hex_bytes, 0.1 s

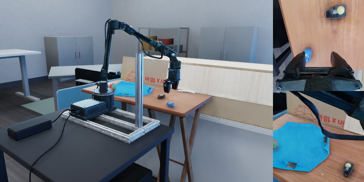R 162 263 997, 2 100 9, 68 -8 73, 50. Camera 337, 0 26 96, 100 -1 0

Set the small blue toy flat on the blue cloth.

7CC7BA8118207E9850000
